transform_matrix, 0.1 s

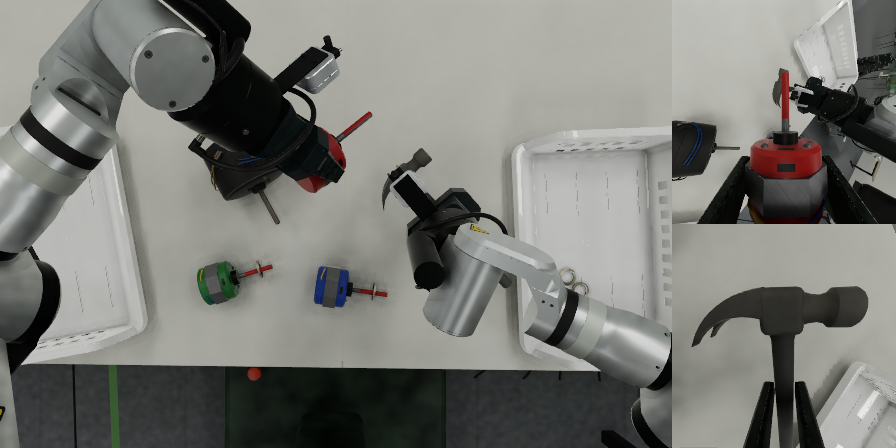R 334 -162 105, 35 -3 -93, 66 -70 27, 20. L 389 36 302, -26 -52 -81, -48 -66 58, 70. Camera 303 -3 896, 1 1 -100, 2 -100 -1
right matrix: 0.667 0.655 0.354 0.334 0.709 -0.704 -0.034 -0.162 0.227 0.274 -0.934 0.105; gripper: 0.020
left matrix: 0.836 -0.484 -0.258 0.389 -0.542 -0.658 -0.523 0.036 0.083 0.578 -0.812 0.302; gripper: 0.070

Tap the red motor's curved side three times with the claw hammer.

right matrix: 0.867 0.456 0.201 0.334 0.471 -0.881 -0.037 -0.190 0.160 0.126 -0.979 0.094; gripper: 0.000
left matrix: 0.836 -0.483 -0.259 0.389 -0.542 -0.659 -0.522 0.036 0.081 0.577 -0.813 0.302; gripper: 0.055
